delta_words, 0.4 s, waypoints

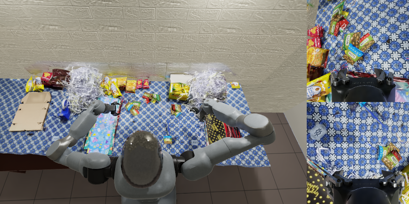R 351 1183 521, -10 97 20, -67 -22 71, 102. L -281 1222 603, 34 86 39, 2 41 -91, 76. Camera 1339, 1 88 48, 100 -1 0

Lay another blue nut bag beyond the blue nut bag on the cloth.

R right 5 up 4 away 5 ccw 2 tipright 2 open 1 L right 24 down 17 away 62 tipnear 6 cw 26 tipleft 10 close 1
